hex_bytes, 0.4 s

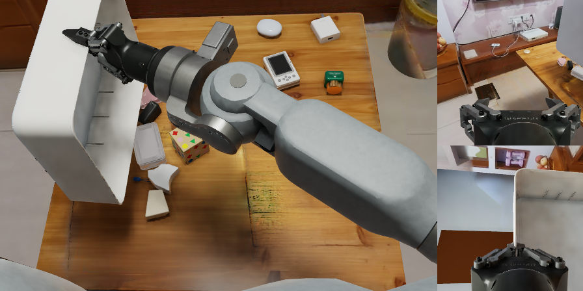R -253 502 486, -84 12 53, 13 99 -2, 3. L -655 618 343, 35 56 75, 90 1 -43, 102. Camera 863, -6 86 50, 100 7 0

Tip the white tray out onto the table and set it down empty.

7C383863A4FF7F064AFFF800800800800800800000
